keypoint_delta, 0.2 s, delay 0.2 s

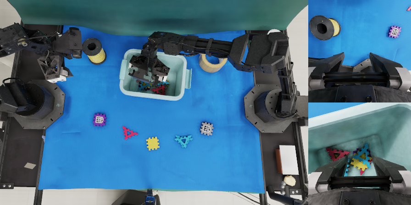R -15 767 254, -16 90 -41, -94 -1 34, 55. L -273 634 265, 20 98 3, 14 0 -99, 60. Camera 819, 2 98 21, 100 -2 0

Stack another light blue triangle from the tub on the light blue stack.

R497521501498499500506502498 L500500500500500495499500504
